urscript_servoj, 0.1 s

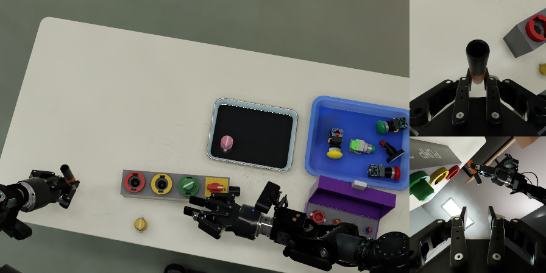R joints 64 -21 -25 88 -68 -26 32, 269 65 180, 11 98 -13, -74 17 65, 38. L joints -73 71 48 -88 -96 -9 23, 284 384 77, 42 -37 -83, -44 -88 17, 23. Camera 135 9 1374, 25 4 -97, 18 -98 0
servoj([1.1172, -0.3687, -0.4429, 1.5284, -1.1924, -0.4564, 0.5585]) # right
rq_move(146) # right
servoj([-1.2657, 1.2390, 0.8308, -1.5392, -1.6692, -0.1632, 0.3964]) # left
rq_move(188) # left

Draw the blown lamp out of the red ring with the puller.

servoj([1.1153, -0.3686, -0.4427, 1.5276, -1.1911, -0.4560, 0.5563]) # right
rq_move(143) # right
servoj([-1.4127, 1.2171, 0.8135, -1.6736, -1.6311, 0.0407, 0.4124]) # left
rq_move(233) # left
